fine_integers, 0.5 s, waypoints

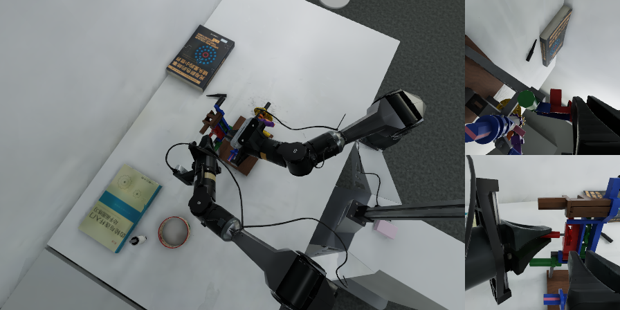R 442 39 226, 85 -6 -53, -7 -100 -1, 12. L 501 81 198, 49 -78 -40, 56 -7 83, 9. Camera 321 237 876, 13 -22 -97, -87 -49 0
44243,3932,22564,27234,-1020,15084,1176,50082,8076,19791,17333,9556,711,914

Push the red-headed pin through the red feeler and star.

44239,3967,22556,27237,-1010,15086,1184,49978,7148,19682,17326,9576,713,0
